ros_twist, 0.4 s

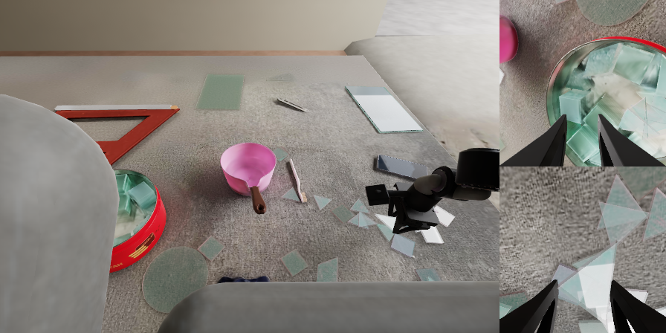R 385 -303 72, 2 9 -100, 99 -14 0, 43. L 371 386 191, 22 -47 -86, -61 62 -49, 26. Base. Camera 62 59 603, 70 -1 -72, -1 -100 0

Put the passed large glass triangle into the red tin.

right_twist: {linear: {x: -0.001, y: 0.064, z: 0.087}, angular: {x: 0.24, y: 0.00, z: 0.04}}
right_gripper: {position: 0.038}
left_twist: {linear: {x: 0.008, y: -0.100, z: 0.040}, angular: {x: 0.02, y: -0.05, z: -0.25}}
left_gripper: {position: 0.027}
cmd_vel: {linear: {x: 0.000, y: 0.000}, angular: {z: 0.000}}
